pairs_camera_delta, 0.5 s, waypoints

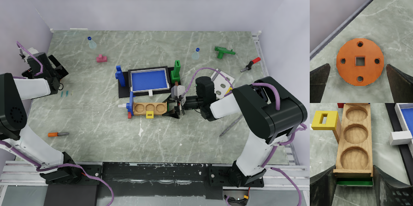R 42 24 746, -97 10 23, 0 -92 39, 52. L -489 -124 791, -60 -35 72, 72 -63 29, 90. Camera 720, 0 -39 -92

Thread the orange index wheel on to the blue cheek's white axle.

R: grip=-41 | L: position x=-1 y=-1 z=+4 rotation rx=+0.7 ry=+0.1 rz=-0.9 grip=+1
